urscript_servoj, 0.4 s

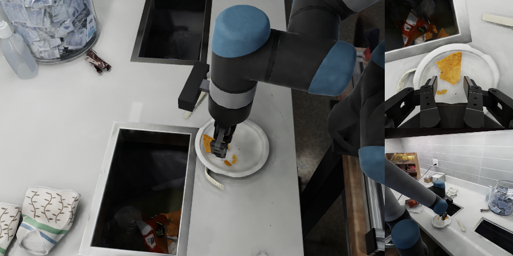R joints -187 -100 150 -140 -90 3, 292 97 34, 0 0 -100, -19 -98 0, 42. Camera 297 491 652, 8 -56 -83, -99 -15 0
servoj([-3.2708, -1.7438, 2.6232, -2.4517, -1.5714, 0.0602])
rq_move(130)

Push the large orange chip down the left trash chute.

servoj([-3.2696, -1.7236, 2.6312, -2.4828, -1.5702, 0.0616])
